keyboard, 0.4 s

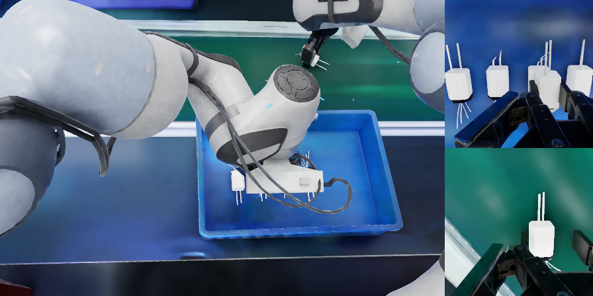R 283 835 698, 0 100 -3, -54 -3 -84, 55. L 131 805 340, 0 100 0, -100 0 -6, 27. Camera 857, 5 89 45, 100 -5 0

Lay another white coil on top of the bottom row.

R> r1 x1 L> d1 w1 x27
